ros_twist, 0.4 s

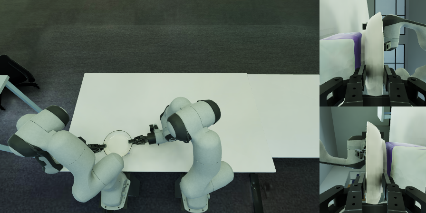R 231 157 91, -21 98 -1, 0 -1 -100, 24. L 194 329 94, 20 -98 0, 0 0 100, 25. Camera -88 -39 1172, 48 2 -88, 3 -100 0

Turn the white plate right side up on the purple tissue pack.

right_twist: {linear: {x: 0.000, y: 0.000, z: -0.005}, angular: {x: 0.00, y: 0.00, z: 0.00}}
right_gripper: {position: 0.014}
left_twist: {linear: {x: -0.003, y: 0.002, z: -0.004}, angular: {x: 0.00, y: 0.00, z: -0.01}}
left_gripper: {position: 0.016}
